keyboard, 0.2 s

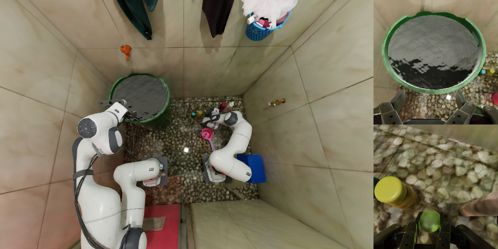R 285 1458 517, -20 89 41, 90 0 43, 32. L -359 732 262, -4 88 48, 100 0 8, 87. Camera 1544, 2 97 25, 100 -2 0

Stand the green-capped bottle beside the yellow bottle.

R> z22
